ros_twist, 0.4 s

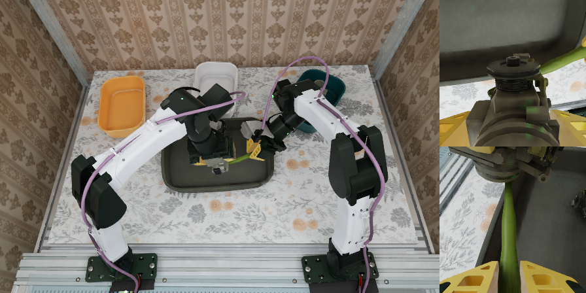R 287 -72 156, -33 68 -65, 93 36 -9, 16. L 247 28 198, 0 -23 -97, 2 -97 23, 59. Camera -154 -19 956, 50 4 -86, 1 -100 -5

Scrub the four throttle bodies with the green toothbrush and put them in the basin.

right_twist: {linear: {x: -0.045, y: -0.081, z: 0.016}, angular: {x: -0.14, y: 0.48, z: -0.19}}
right_gripper: {position: 0.000}
left_twist: {linear: {x: 0.000, y: 0.000, z: 0.000}, angular: {x: 0.00, y: 0.00, z: 0.00}}
left_gripper: {position: 0.018}
